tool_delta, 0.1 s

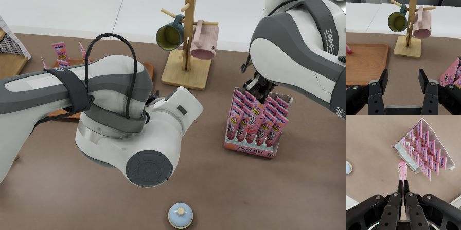R 205 575 451, 3 100 1, 81 -3 58, 5. L -13 618 490, 8 54 84, 100 -2 -8, 57. Camera 851, -1 82 57, 100 1 0

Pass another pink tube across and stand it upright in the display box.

R475521519502502494496 L498478527508494494501
